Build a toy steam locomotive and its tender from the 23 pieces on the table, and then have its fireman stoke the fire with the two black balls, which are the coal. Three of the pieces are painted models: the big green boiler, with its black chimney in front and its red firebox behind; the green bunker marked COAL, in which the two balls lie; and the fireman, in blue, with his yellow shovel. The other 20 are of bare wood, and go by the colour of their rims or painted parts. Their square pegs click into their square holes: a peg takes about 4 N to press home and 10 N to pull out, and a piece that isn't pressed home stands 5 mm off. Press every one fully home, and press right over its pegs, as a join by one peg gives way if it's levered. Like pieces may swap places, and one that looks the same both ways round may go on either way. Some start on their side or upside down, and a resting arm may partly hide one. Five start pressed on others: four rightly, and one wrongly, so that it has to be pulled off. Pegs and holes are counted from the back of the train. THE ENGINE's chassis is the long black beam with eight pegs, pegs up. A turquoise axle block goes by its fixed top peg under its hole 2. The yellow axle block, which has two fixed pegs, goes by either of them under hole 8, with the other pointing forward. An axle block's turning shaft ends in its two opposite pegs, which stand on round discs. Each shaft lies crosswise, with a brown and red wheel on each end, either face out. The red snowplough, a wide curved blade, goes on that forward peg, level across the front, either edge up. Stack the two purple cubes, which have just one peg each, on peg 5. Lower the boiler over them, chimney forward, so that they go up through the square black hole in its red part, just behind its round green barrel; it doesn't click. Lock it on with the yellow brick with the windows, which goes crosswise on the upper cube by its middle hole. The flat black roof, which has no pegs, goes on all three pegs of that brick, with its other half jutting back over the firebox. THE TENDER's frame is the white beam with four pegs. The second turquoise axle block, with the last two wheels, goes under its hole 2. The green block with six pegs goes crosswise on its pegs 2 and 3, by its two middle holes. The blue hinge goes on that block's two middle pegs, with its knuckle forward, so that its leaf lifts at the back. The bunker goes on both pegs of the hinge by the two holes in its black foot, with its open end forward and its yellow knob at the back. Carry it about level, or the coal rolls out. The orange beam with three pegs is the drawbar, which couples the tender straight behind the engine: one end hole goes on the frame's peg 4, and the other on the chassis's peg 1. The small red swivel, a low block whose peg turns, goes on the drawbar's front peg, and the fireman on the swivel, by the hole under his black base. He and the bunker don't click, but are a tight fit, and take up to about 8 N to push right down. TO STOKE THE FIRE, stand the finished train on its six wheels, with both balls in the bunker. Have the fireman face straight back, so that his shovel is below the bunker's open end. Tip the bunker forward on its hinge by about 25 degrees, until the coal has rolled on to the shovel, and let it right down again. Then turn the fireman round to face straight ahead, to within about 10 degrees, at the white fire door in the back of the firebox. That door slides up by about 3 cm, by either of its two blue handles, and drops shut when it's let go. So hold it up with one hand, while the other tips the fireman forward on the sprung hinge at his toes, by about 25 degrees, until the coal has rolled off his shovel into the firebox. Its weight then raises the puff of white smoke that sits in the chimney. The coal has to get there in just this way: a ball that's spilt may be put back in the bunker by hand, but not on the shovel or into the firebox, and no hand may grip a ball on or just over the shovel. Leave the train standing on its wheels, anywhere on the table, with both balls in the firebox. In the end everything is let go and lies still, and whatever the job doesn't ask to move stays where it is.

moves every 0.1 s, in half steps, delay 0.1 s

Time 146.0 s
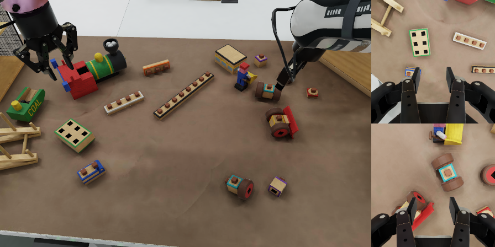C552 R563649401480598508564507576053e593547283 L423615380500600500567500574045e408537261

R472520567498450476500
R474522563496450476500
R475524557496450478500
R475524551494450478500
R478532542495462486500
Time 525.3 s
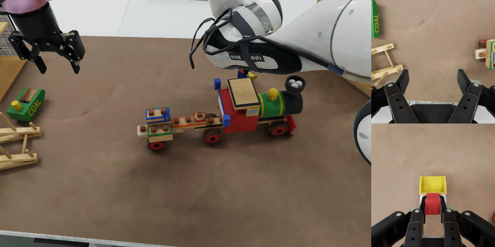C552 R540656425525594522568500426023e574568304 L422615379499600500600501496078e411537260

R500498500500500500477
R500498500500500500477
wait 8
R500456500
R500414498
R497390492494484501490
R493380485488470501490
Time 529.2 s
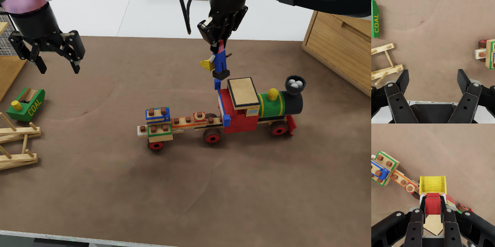C552 R514611393490599506572503569023e583549285 L422615379499600500600501496078e411537260

R473508444501446516490
R475510448503446516490
R475512450505446516490
R476514454505446516490
R478516456506446518490
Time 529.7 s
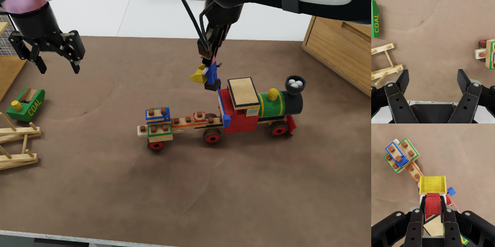C552 R509614385482598503546506589023e585546280 L422615379499600500600501496078e411537260

R478518460508446517490
R481520464508446519490
R483524467510446519490
R485524469510448519490
R488532475512450519490
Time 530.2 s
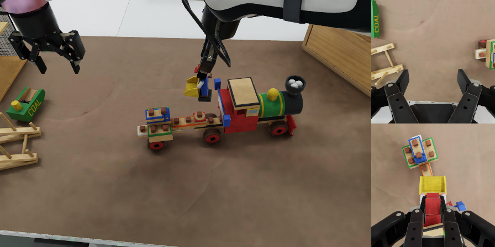C552 R504619379474597498514505599023e586545278 L422615379499600500600501496078e411537260

R490534479512456517490
R492528483509464515490
R495524486507478511490
R495518490505488510490
R495514494503494510490
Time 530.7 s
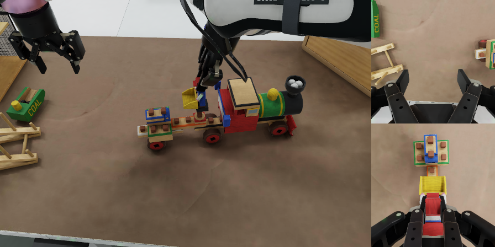C552 R503626377470595496491501600023e587544277 L422615379499600500600501496078e411537260

R495510494503496508490
R496510496503498508490
R494510497503498508490
R494510497503498508490
R494506499503498508490
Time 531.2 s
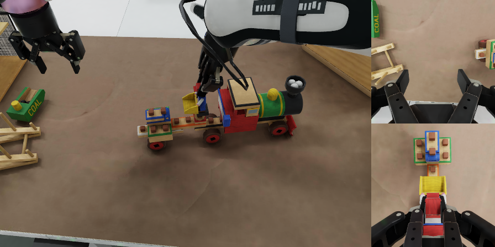C552 R504630376469595496490501599023e587544277 L422615379499600500600501496078e411537260

R494500499501498508490
R492494499501498508490
R494494499501498508490
R494494499501498508490
R494494499501498508490
R496494500501498508490
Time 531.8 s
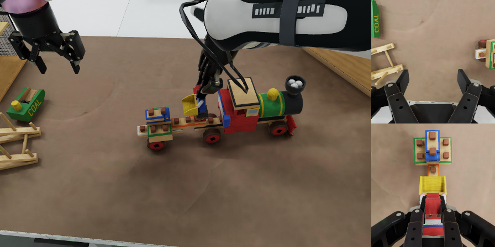C552 R503631376468595496489500599023e587544277 L422615379499600500600501496078e411537260

R498496500
R498496498
hold
R500496496
hold
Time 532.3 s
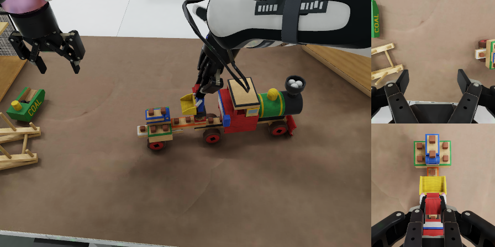C552 R502630376465594496489500599023e587544277 L422615379499600500600501496078e411537260

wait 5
R500502504
R498502504
R498504504
R498504504
R498504504
R498506504
R498506504
R498506504
R497506506
R496506504
R496506504
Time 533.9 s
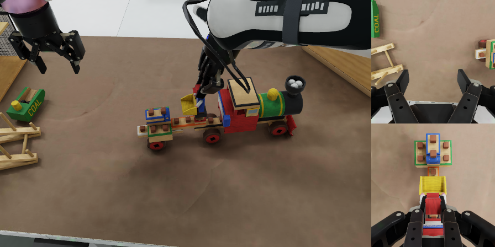C552 R503630376466594497489500599023e587544277 L422615379499600500600501496078e411537260

R496506504
R498504502
R498504502
hold
R498504502
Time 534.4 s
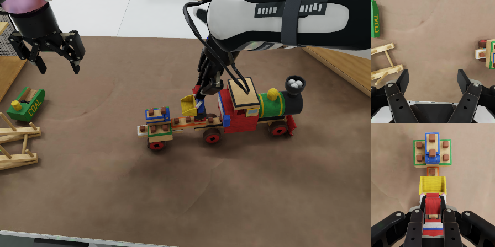C552 R503632376465594496489500599023e587544278 L422615379499600500600501496078e411537260

hold
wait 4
R502512500502500496490
R506524499
R508532501501498494490
R510542501501500492490
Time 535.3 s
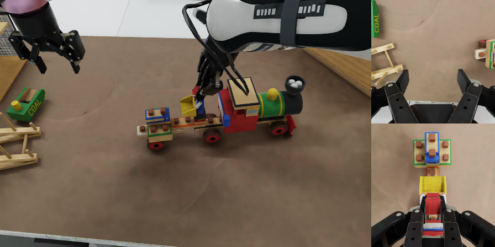C552 R502632376465594496489500599023e587545278 L422615379499600500600501496078e411537260

R512550501501500492490
R516558503501500490490
R516554503499502492490
R516548501499502492490
R514548501497502492490
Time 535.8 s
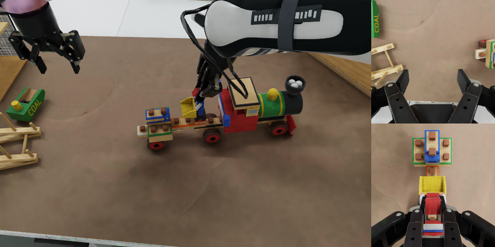C552 R502634376467594497488499599023e587545278 L422615379499600500600501496078e411537260

R514548501497502492490
R516548501497502492490
R510530501498502496490
R506512499498502500490
R506512499
R506512499
R506512499
R506512499
R506512499
R506512499
R506512499
R506512499
R506512499
R506512499
R504512500
R504512500
R504512500
R502506500
R500500500500500500490
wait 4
R500500500500500500514
R500500500500500500514
R500500500500500500514
R500500500500500500507
hold
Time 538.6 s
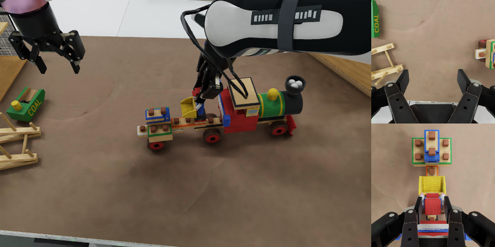C552 R502634376467594497488499599037e587545278 L422615379499600500600501496078e411537260

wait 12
R502472500 L475508512504502500506
R502446500 L448514525510504497506
R502424498 L427520537514506497506
R516422497495508494500 L414522548518508496500
R528432497491518491500 L412522550520508496500
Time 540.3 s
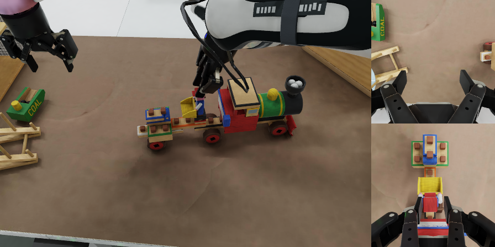C552 R502628377466594499488497599037e587544277 L416616382500600503600500495084e410537260

R538444498489526487500 L416520552522508496500
R557460505489530485500 L417520554522510496500
R571468509489532485500 L419520556524510494500
R582474513489532485500 L421520558522510494500
R592476514489532485500 L423524557521510492500
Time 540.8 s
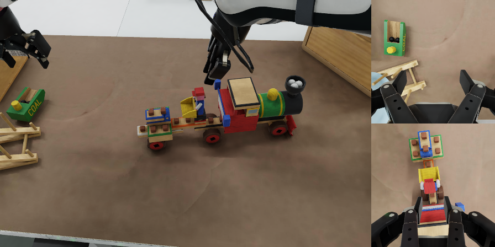C552 R510619378471596499502502600037e588543274 L398618389501599515600500490084e408537261

R598478513491532485500 L425528559521510492500
R600480513491532485500 L425530559524510494500
R602482513493530485500 L427540559524508494500
R601484511493530485500 L429548557524508494500
R599486511493528487500 L431556555524508494500
